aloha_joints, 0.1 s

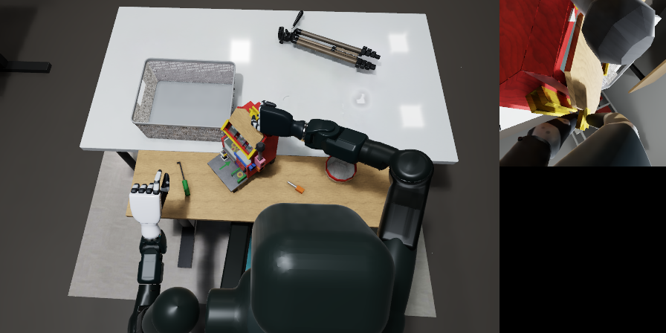R joints -92 -36 95 11 -66 5 -19, 547 62 287, 51 60 -61, -35 80 49, 4, tips -32 69 212, -23 93 205, -28 67 143, -46 80 131, -69 90 130. L joints 8 26 6 -13 70 0 53, 368 329 255, 94 -29 18, -12 24 96, 27, tips 7 70 218, 1 117 214, 16 73 152, 34 84 140, 58 94 142. Camera 22 49 1137, 39 3 -92, 3 -100 -1
[0.137, 0.449, 0.099, -0.221, 1.224, 0.007, 0.931, 0.29, 0.007, 0.070, 0.218, 0.001, 0.117, 0.214, 0.016, 0.073, 0.152, 0.034, 0.084, 0.140, 0.058, 0.094, 0.142, -1.614, -0.632, 1.655, 0.200, -1.157, 0.095, -0.326, 0.04, -0.032, 0.069, 0.212, -0.023, 0.093, 0.205, -0.028, 0.067, 0.143, -0.046, 0.080, 0.131, -0.069, 0.090, 0.130]

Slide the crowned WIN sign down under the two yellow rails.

[0.137, 0.449, 0.099, -0.221, 1.224, 0.007, 0.931, 0.35, 0.007, 0.070, 0.218, 0.002, 0.117, 0.214, 0.016, 0.073, 0.152, 0.034, 0.084, 0.140, 0.058, 0.094, 0.142, -1.614, -0.626, 1.661, 0.210, -1.153, 0.077, -0.335, 0.00, -0.032, 0.069, 0.212, -0.023, 0.093, 0.205, -0.028, 0.067, 0.143, -0.046, 0.080, 0.131, -0.069, 0.090, 0.130]
